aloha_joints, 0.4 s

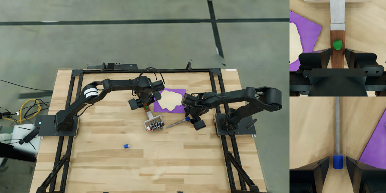R joints -18 79 28 -28 -10 140, 43 -242 17, -10 23 -97, 93 37 -1, 30. L joints 15 139 114 -64 5 -95, 127 7 25, -8 -3 -100, -39 92 0, 30. Camera -291 4 1042, 43 1 -91, -1 -100 -1
[0.265, 2.427, 1.989, -1.122, 0.081, -1.661, 0.38, -0.316, 1.374, 0.495, -0.495, -0.166, 2.450, 0.38]

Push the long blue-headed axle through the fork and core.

[0.265, 2.427, 1.989, -1.122, 0.081, -1.661, 0.00, -0.335, 1.372, 0.487, -0.494, -0.168, 2.430, 0.00]
